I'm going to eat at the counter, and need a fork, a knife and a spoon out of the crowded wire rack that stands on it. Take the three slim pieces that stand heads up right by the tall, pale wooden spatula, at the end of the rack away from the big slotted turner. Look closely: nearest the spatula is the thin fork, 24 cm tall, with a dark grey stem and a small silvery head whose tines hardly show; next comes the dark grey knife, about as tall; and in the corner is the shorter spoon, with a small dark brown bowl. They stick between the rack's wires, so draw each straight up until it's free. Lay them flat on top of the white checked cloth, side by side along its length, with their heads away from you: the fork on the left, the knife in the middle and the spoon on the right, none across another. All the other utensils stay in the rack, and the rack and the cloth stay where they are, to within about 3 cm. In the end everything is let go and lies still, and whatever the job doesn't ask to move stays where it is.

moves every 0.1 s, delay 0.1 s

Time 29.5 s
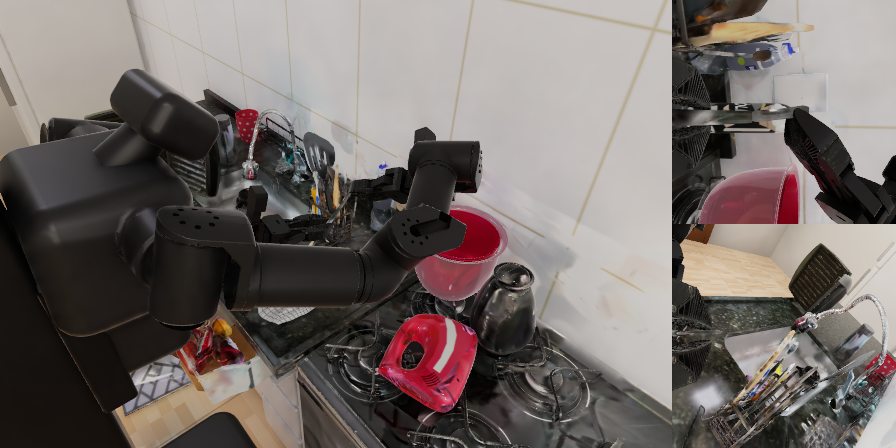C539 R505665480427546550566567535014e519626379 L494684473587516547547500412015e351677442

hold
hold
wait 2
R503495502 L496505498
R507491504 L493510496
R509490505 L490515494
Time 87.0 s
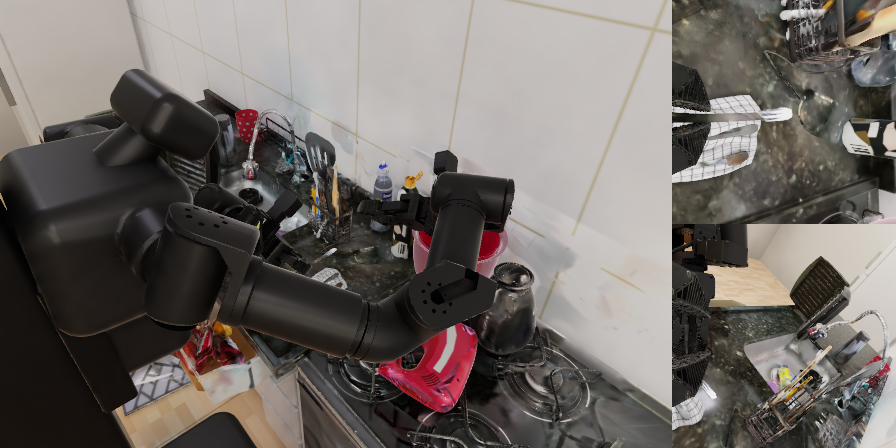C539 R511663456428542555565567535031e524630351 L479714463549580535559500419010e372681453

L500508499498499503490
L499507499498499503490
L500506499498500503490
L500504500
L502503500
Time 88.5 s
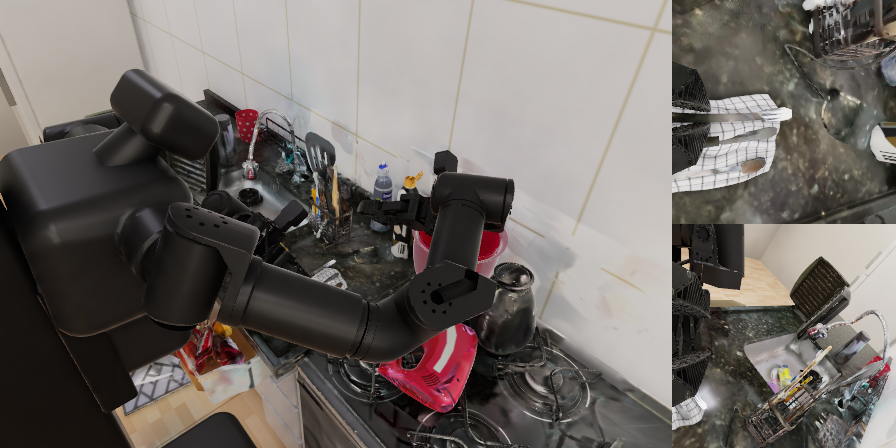C539 R511663456428542555565567535031e524630352 L478722463544584533560500420010e373681454

L500505499
L501504500
L500503499
L500502498
L500501498
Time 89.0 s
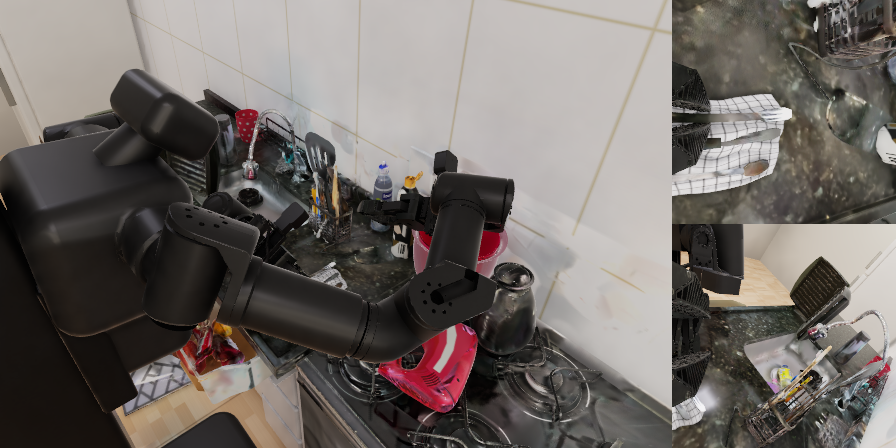C539 R511663456428542555565567535031e524630352 L478724463544584532560500420010e372681454

hold
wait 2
L500500499500500500518
L500500499500500500518
L500500499500500500515
L500500500500500500507
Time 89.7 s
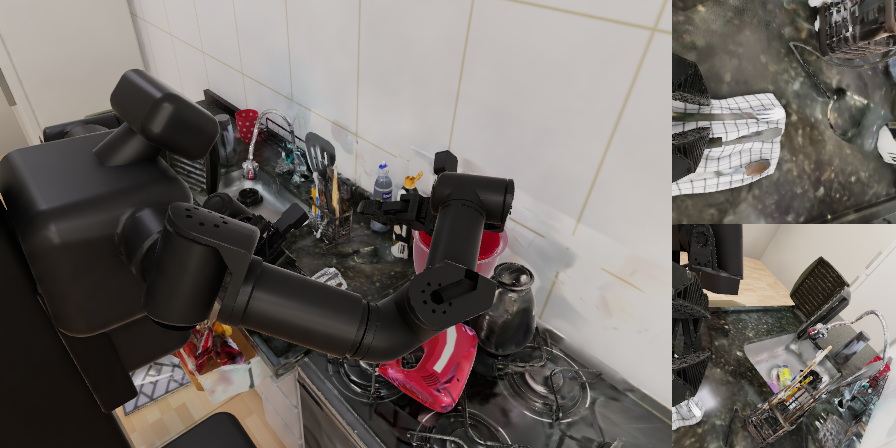C539 R511663456428542555565567535031e524630352 L478724463544584532560500420023e372681454

hold
hold
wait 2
L500491500
L500482500
L500469500
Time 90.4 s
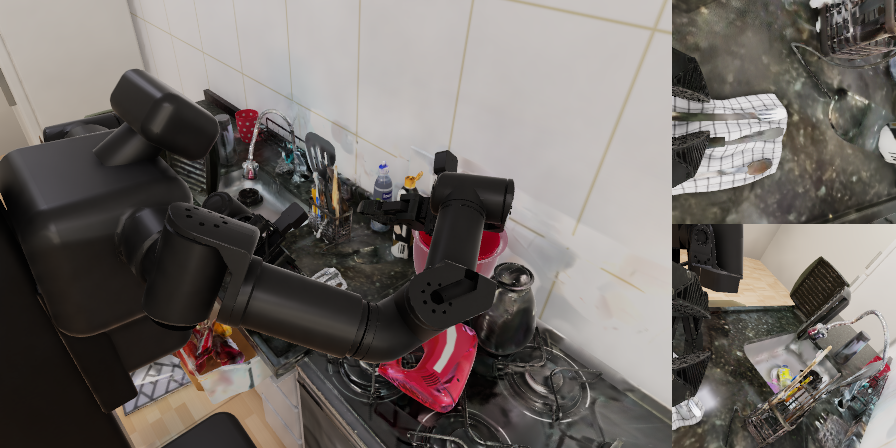C539 R511663456428542555565567535031e524630352 L477721462543584532560500420027e373681454

L499464500500501496500
L501476501500501495500
L499492503e496497509
Le498498508
hold
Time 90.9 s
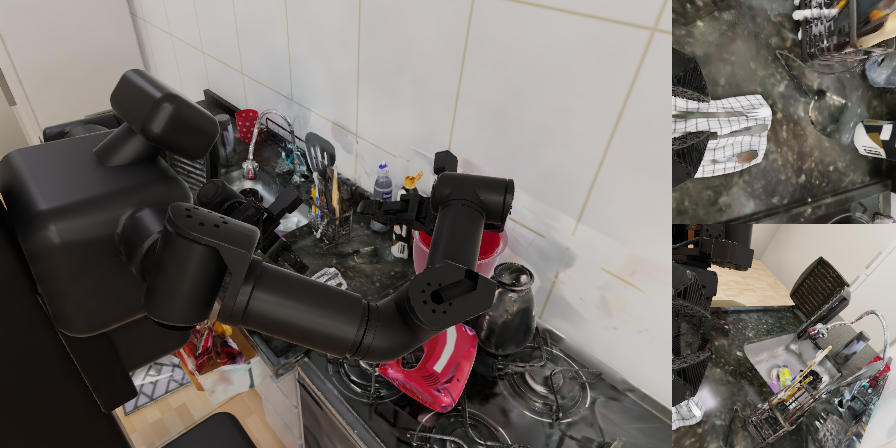C539 R511663456428542555565567535031e524630352 L477712462547583532559497419027e373681455

hold
hold
hold
hold
hold
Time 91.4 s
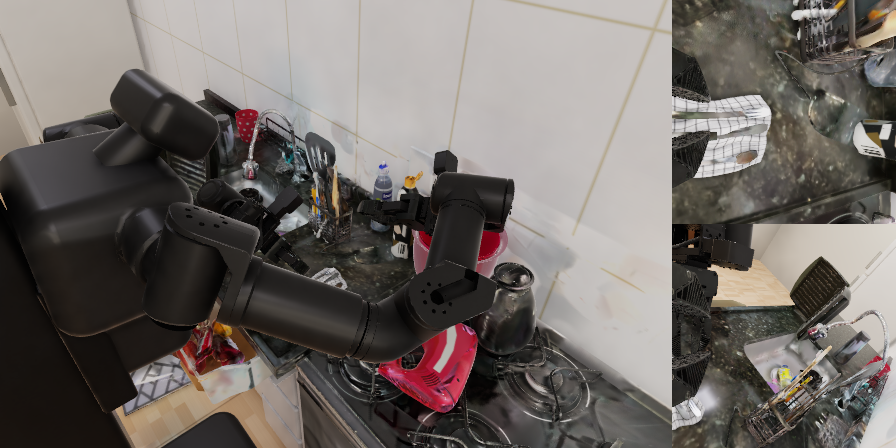C539 R511663456428542555565567535031e524630352 L477712462547583532559498419027e373681455

hold
hold
hold
hold
hold
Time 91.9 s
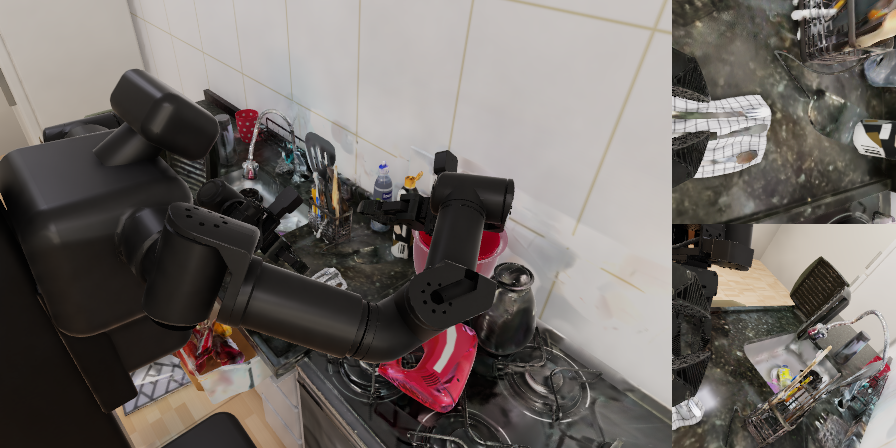C539 R511663456428542555565567535031e524630352 L477712462547583532559498419027e373681456

hold
hold
hold
hold
hold
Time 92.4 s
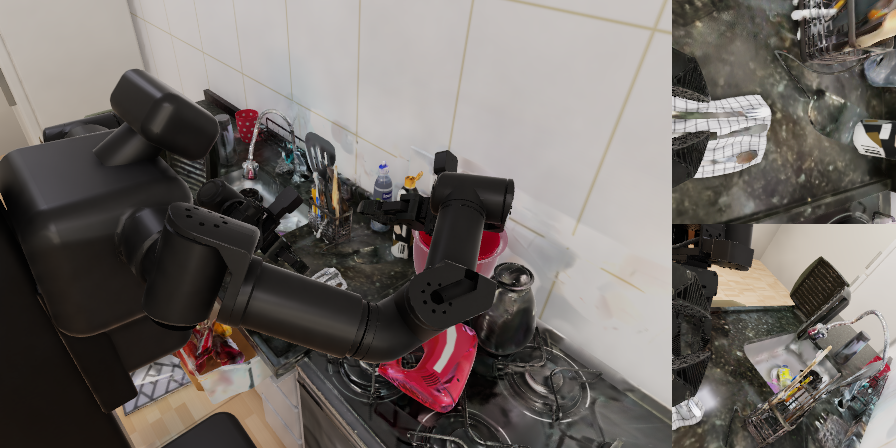C539 R511663456428542555565567535031e524630352 L477712462547583532559498419027e373681456

done
